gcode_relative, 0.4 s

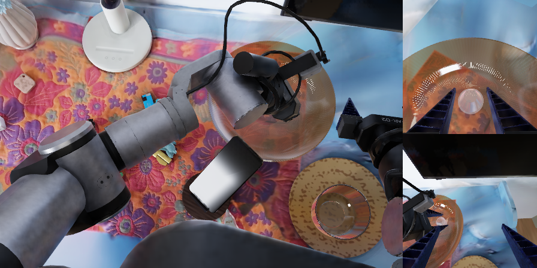R 434 -219 227, 80 12 -59, 14 -99 -2, 103. L 495 -95 40, 41 -49 -77, -77 -64 1, 53. Camera 141 16 878, 25 7 -97, 26 -97 0

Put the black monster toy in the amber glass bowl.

T2 G91 G1 X-9.2 Y21.1 Z59.3 A0.2 B0.0 C0.0 S53.2
